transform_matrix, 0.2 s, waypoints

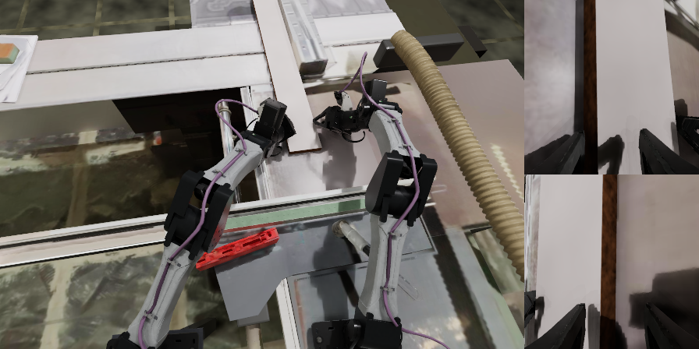R 604 -246 -4, 44 60 -67, 10 -77 -63, 38. L 588 -128 1, 63 -47 -61, 7 -76 65, 35. Camera 94 5 708, 42 -6 -90, -7 -100 3
right matrix: 0.890 0.097 0.445 0.604 -0.214 -0.773 0.597 -0.246 0.402 -0.627 -0.667 -0.004; gripper: 0.038
left matrix: 0.770 0.070 0.635 0.588 0.457 -0.755 -0.470 -0.128 0.446 0.652 -0.613 0.001; gripper: 0.035

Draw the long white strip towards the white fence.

right matrix: 0.912 0.064 0.406 0.596 -0.210 -0.776 0.595 -0.221 0.353 -0.628 -0.694 -0.003; gripper: 0.039
left matrix: 0.778 0.067 0.625 0.582 0.445 -0.760 -0.473 -0.139 0.443 0.646 -0.621 0.000; gripper: 0.034
